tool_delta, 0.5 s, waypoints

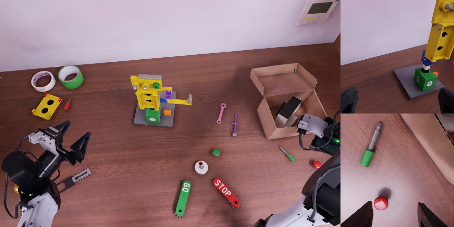R 459 809 314, -4 99 13, 52 -9 85, 44. L -291 703 318, 49 8 87, 87 -7 -49, 76. Camera 919, -2 88 47, 100 2 0

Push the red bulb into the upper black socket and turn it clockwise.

R443479521511488509501 L500500500500500500501
